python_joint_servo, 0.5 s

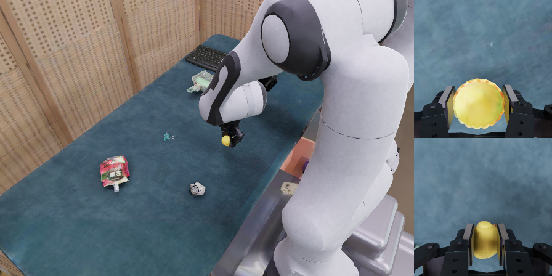R joints 0 1 0 -157 2 158 17, 399 -250 85, 1 1 -100, -90 -44 -1, 19. L joints -18 10 -13 -148 6 158 34, 376 11 69, 1 0 -100, -90 44 -1, 41. Camera 36 654 864, 38 -56 -74, -83 -56 0
right.servo_j([-0.003, 0.015, 0.004, -2.738, 0.036, 2.760, 0.299])
right.gripper.move(0.019)
left.servo_j([-0.320, 0.181, -0.223, -2.584, 0.111, 2.762, 0.590])
left.gripper.move(0.041)

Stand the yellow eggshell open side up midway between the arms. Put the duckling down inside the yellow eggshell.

right.servo_j([0.058, -0.054, 0.048, -2.784, 0.012, 2.731, 0.121])
right.gripper.move(0.000)
left.servo_j([-0.369, 0.304, -0.182, -2.579, 0.197, 2.874, 0.514])
left.gripper.move(0.000)
